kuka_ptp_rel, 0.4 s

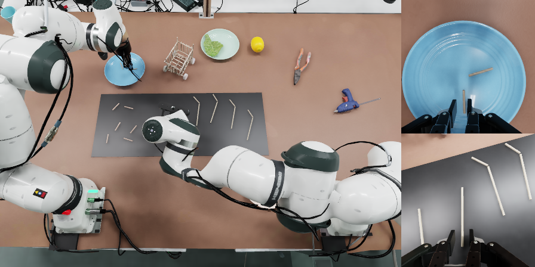R joints -77 -62 138 -80 15 131 85, 306 142 26, 42 -12 -90, -28 -96 0, 27. L joints -22 35 8 -107 -7 141 -109, 621 385 39, -1 0 -100, 98 18 -1, 21. Camera -105 33 1017, 36 0 -93, 1 -100 0

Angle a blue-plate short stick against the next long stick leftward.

R: PTP_REL {A1 0.05, A2 -0.45, A3 0.13, A4 -0.11, A5 -0.13, A6 0.69, A7 0.06}
R: GRIP(15.0)
L: PTP_REL {A1 0.00, A2 0.87, A3 -0.03, A4 0.09, A5 -0.26, A6 0.75, A7 0.18}
L: GRIP(20.6)
